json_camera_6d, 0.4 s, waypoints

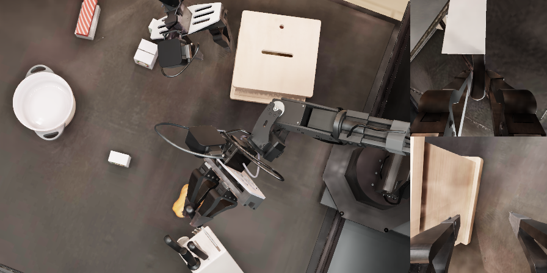R 17 -165 1294, 51 49 71, -85 16 50, 59. L -20 128 1067, -65 74 17, 50 58 -64, 15. Camera 1303, 0 -15 -99
{"right": {"position": [0.017, -0.165, 1.294], "rotation": [-0.137, 0.856, -0.498, -0.851, 0.156, 0.501], "gripper": 0.059}, "left": {"position": [-0.020, 0.128, 1.067], "rotation": [0.571, 0.331, 0.751, 0.502, 0.583, -0.639], "gripper": 0.015}}

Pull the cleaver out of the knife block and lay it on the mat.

{"right": {"position": [0.017, -0.165, 1.294], "rotation": [-0.137, 0.856, -0.499, -0.852, 0.156, 0.500], "gripper": 0.059}, "left": {"position": [-0.024, 0.122, 1.062], "rotation": [0.557, 0.344, 0.756, 0.495, 0.593, -0.635], "gripper": 0.000}}
